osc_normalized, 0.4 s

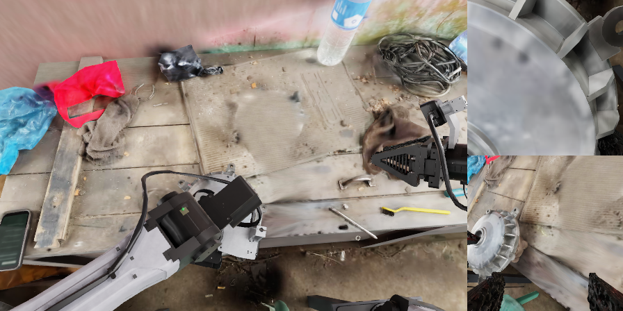R 291 -270 262, 43 67 -60, 41 -74 -53, 60. L 205 53 119, 16 -5 -99, -95 28 -17, 80. Camera 109 17 704, 42 -3 -91, -7 -100 0

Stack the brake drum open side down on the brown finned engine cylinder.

[0.000, 0.000, 0.000, 0.000, 0.000, 0.000, -0.29, -0.001, -0.001, 0.005, 0.000, 0.000, 0.000, 0.18]
